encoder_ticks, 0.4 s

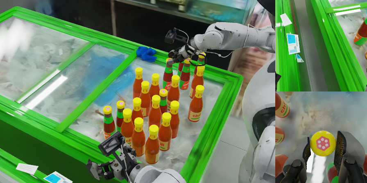R joints -36 -26 45 -120 -25 39 60, 499 -252 232, 71 11 -70, 14 -99 0, 33. L joints 84 -84 -124 -127 50 -32 -62, 454 354 286, 94 -24 -26, -25 -97 0, 121. Camera 124 732 998, 36 -64 -68, -87 -49 0
1640,1750,2563,677,1763,2492,2734,33,3001,1096,636,604,2618,1684,1347,121

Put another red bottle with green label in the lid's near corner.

1676,1746,2566,675,1758,2498,2780,49,2912,1117,759,620,2674,1755,1256,90
